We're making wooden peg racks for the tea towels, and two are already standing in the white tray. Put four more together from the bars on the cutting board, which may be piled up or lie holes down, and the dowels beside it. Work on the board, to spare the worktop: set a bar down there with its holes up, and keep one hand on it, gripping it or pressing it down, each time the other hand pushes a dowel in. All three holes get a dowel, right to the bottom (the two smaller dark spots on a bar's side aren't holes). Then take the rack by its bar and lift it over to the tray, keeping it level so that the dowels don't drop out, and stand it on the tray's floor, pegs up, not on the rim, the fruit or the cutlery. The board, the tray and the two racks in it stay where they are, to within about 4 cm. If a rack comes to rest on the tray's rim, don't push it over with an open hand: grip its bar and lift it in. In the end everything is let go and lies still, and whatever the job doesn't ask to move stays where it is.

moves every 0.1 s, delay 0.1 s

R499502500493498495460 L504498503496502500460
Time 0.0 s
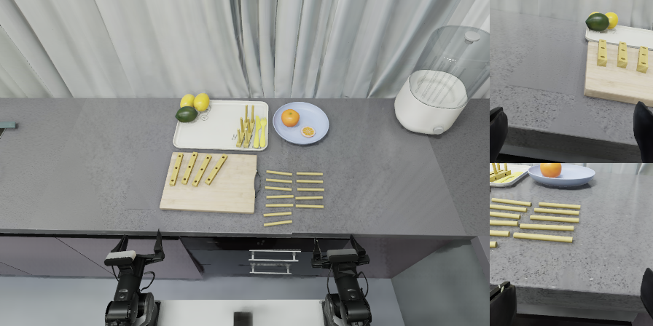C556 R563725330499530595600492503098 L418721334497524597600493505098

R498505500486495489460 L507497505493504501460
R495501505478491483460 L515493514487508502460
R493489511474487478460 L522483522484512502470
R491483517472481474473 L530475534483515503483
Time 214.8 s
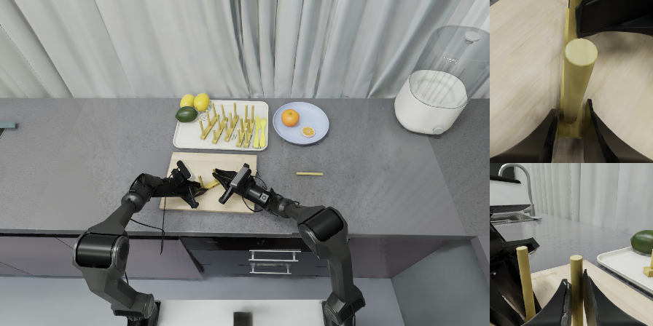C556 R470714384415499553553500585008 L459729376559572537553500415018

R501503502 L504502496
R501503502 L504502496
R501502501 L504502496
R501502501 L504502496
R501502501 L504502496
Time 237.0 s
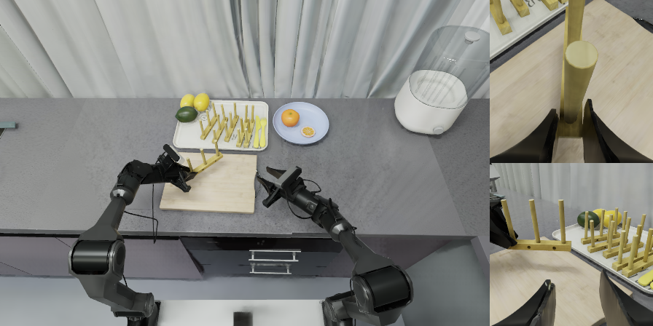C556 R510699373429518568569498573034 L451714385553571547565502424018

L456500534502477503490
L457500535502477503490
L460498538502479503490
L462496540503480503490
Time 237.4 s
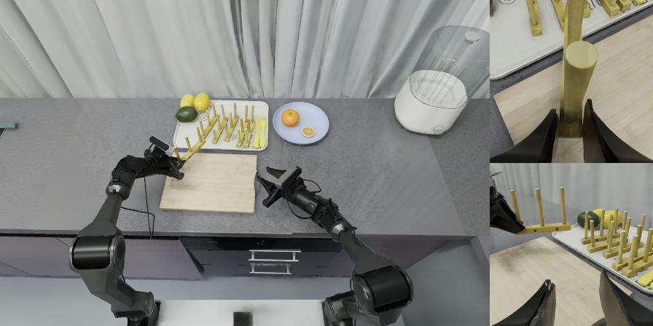C556 R510699373429518568569498573034 L439713397538571559583502444018

L467495542504482504490
L472493544505484504490
L481491545506487504490
L488489545507490504490
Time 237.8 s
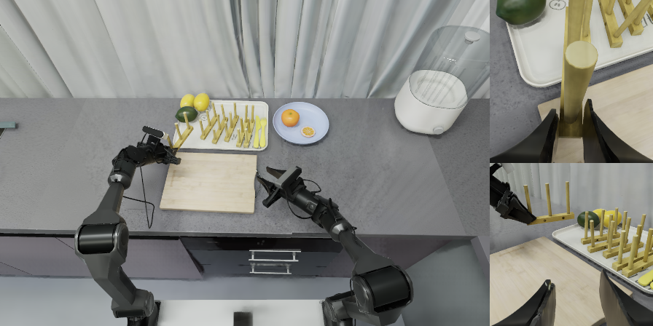C556 R510699373429518568569498573034 L432712410528571565591503458018

L498488546507494504490
L504486547507496504490
L507484547509498504490
L509484546509499504490
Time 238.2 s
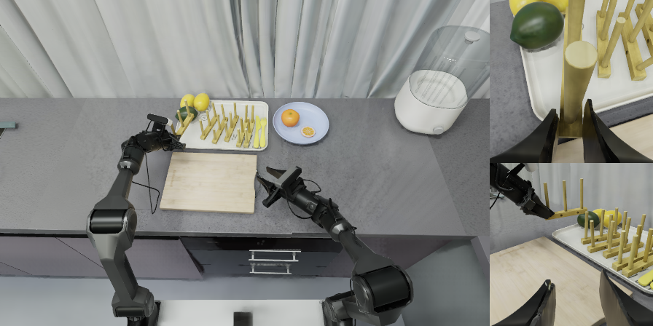C556 R510699373429518568569498573034 L435712422526570567592503462018

L508487541510499504490
L506489536510499504490
L501493525508499504490
L498495518507499504490
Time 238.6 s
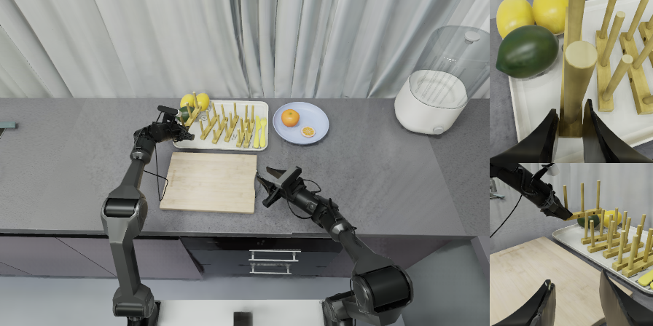C556 R510699373429518568569498573034 L441716434527568568592503461018

L494491512507498504490
L493485509508498505490
L493484506507499504490
L494486505506499503490
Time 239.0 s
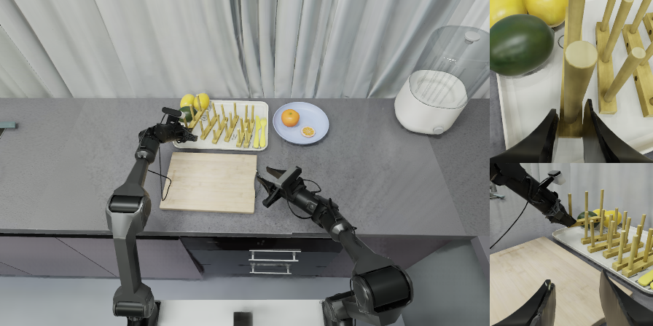C556 R510699373429518568569498573034 L442721435527570566592502460018

L494490504504499503490
L495494502503500502490
L495489503504499502490
L494483505506499503490
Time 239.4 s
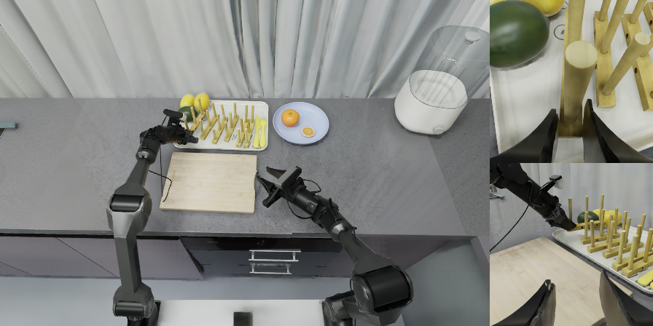C556 R510699373429518568569498573034 L443724434528572563591500460018

L492481505507499504490
L492480506508499504490
L492479506508499504490
L492479506508498504490
L493480506507498503490
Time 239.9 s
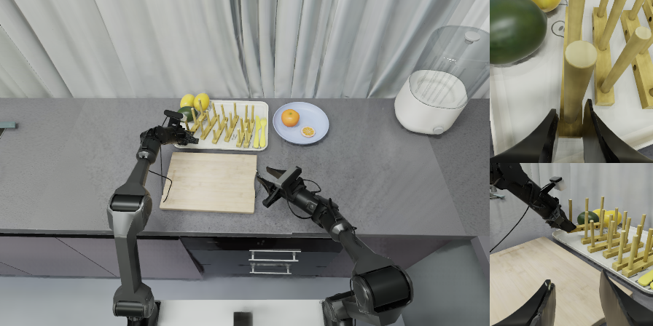C556 R510699373429518568569498573034 L443724434528572563591500460018

L494484504506499502490
L496490502504499501490
L497495502
L498499501
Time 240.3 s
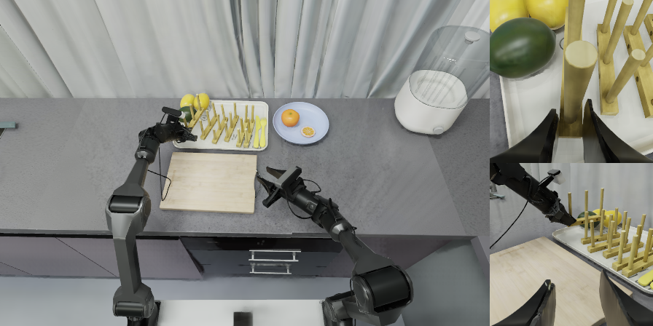C556 R510699373429518568569498573034 L442720435526569567592504460018

hold
hold
L500505500
L502509500499501500490
L503518498497501500490
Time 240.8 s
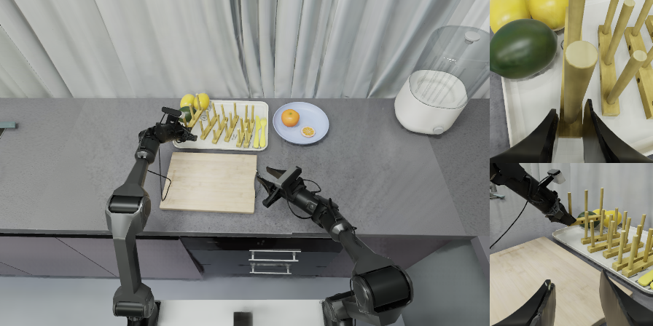C556 R510699373429518568569498573034 L441720436526569568592504461018

L504526497496501499490
L504532496495501499490
L504534496495501499490
L504528497496501499490
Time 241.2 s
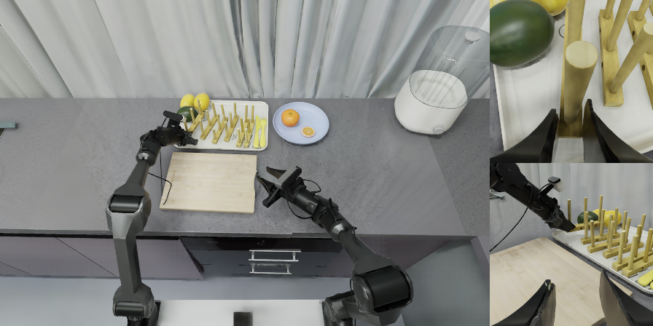C556 R510699373429518568569498573034 L441727434526571565591503460018

L503523498496501499490
L503515500497500499490
L502510501
L502505501
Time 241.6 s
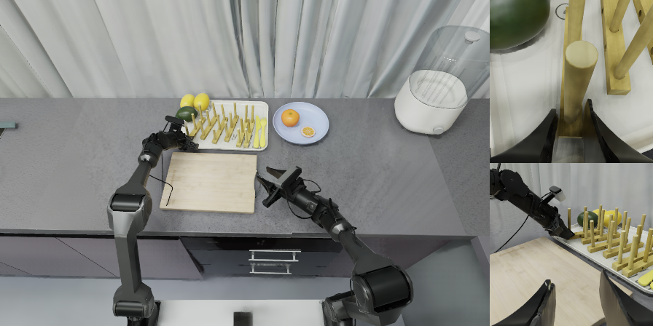C556 R510699373429518568569498573034 L441732434526573563591503459018

L502502501
L502502501
L502503500
L502504499498501499514
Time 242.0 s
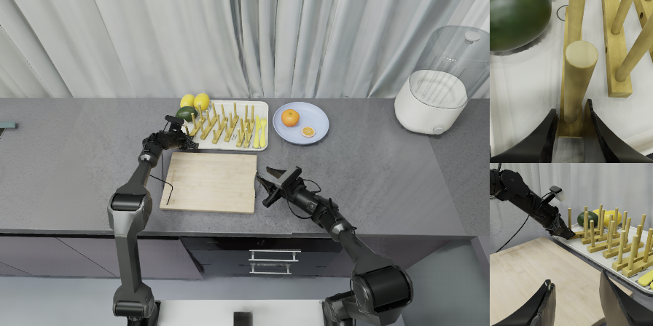C556 R510699373429518568569498573034 L441731434526572564592503460018

L502505499498501499513
L502504498498501499510
L503503496497501499500
L502496494
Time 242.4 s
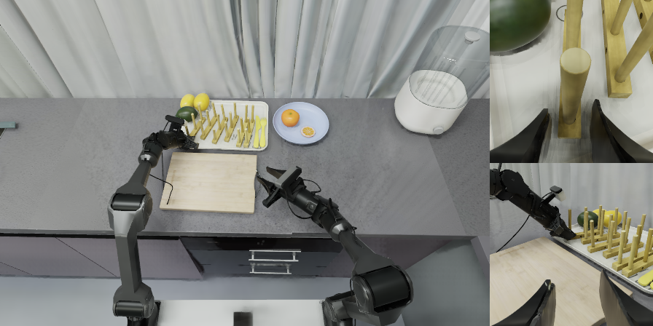C556 R510699373429518568569498573034 L442731434526573563591502459029

L500489493
L498479490
L496469487
L492462480502501500500
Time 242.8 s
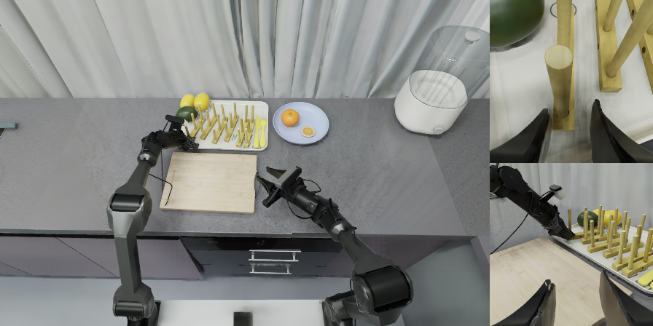C556 R510699373429518568569498573034 L442729432528574561591501458029

L488462473
L482468460501501500500
L480473450500502500500
L476479440
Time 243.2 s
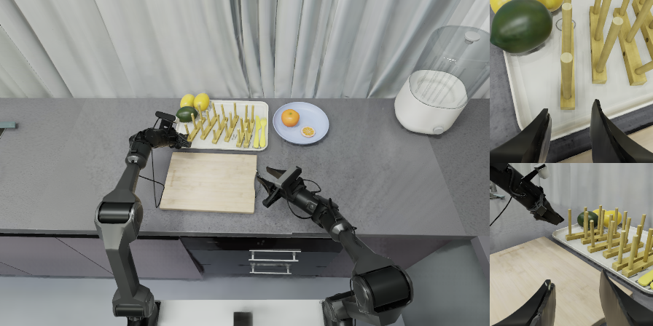C556 R510699373429518568569498573034 L437715423528572563591502458029

L474483435498501499500
L477491446497499499500
L483497459497498499500
L491505478497499499500
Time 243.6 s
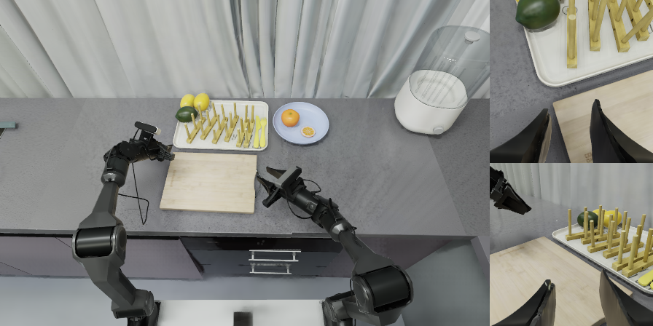C556 R510699373429518568569498573034 L428706404526571565591504459029

L498510490496500498500
L501513497496501498500
L503514498496501498500
L503514498496501498500
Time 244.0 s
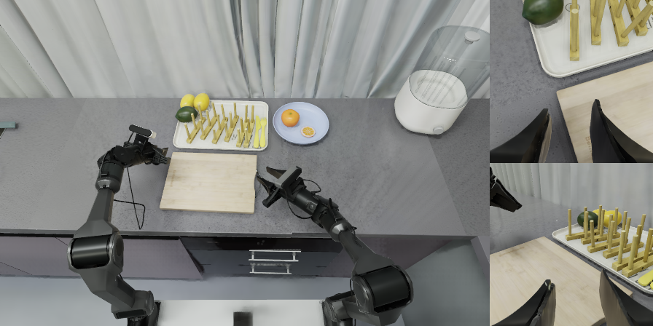C556 R510699373429518568569498573034 L426704401526571565591504459029

L503514498496500497500
L502512499497500498500
L501510500497500499500
L500507501
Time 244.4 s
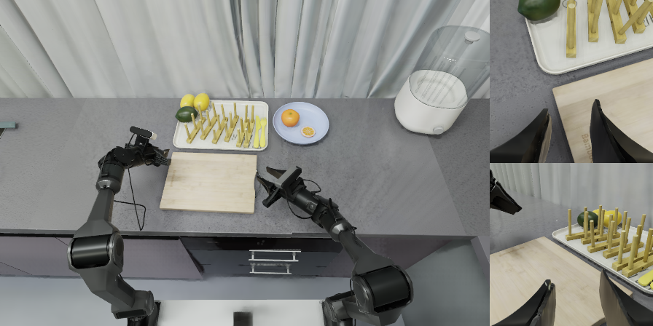C556 R510699373429518568569498573034 L427706400527572564591502459029

L500504500
hold
hold
hold
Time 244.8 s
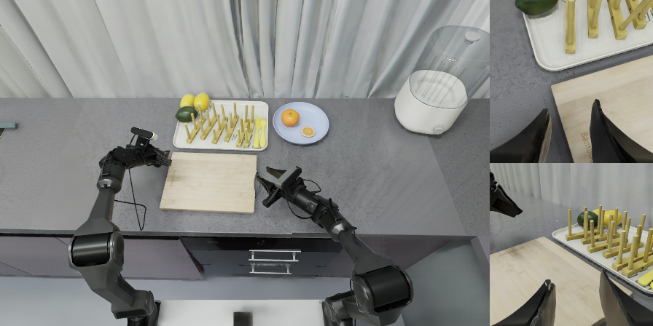C556 R510699373429518568569498573034 L427707400527573563591501459029

hold
hold
hold
hold
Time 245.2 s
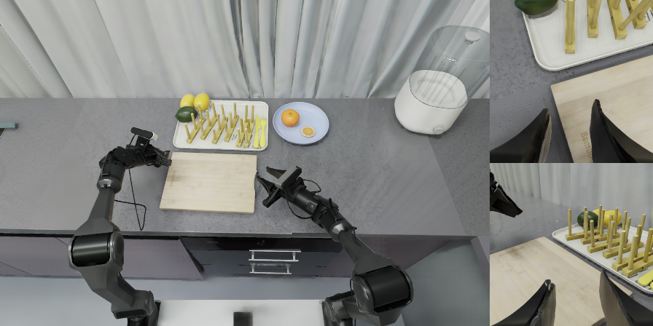C556 R510699373429518568569498573034 L427707400527573563591501459029

hold
hold
hold
hold
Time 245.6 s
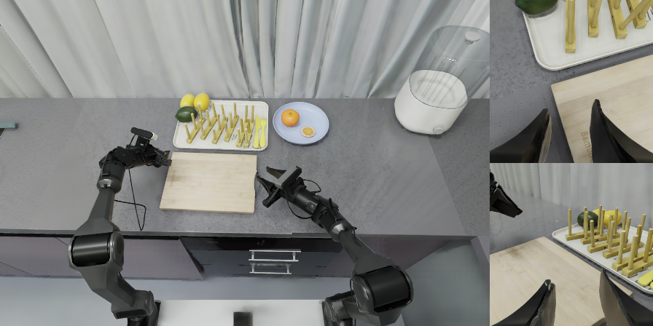C556 R510699373429518568569498573034 L427707400527573563591501459029

hold
hold
hold
hold
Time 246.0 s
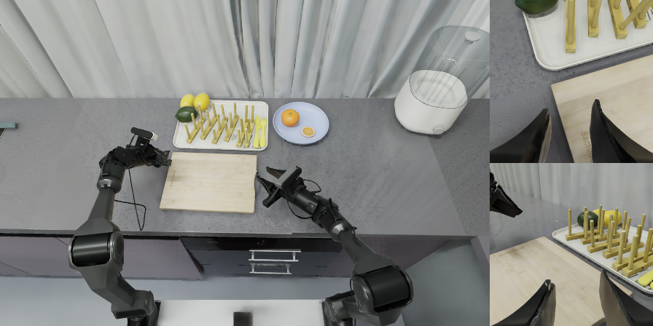C556 R510699373429518568569498573034 L427707400527573563591501459029

done
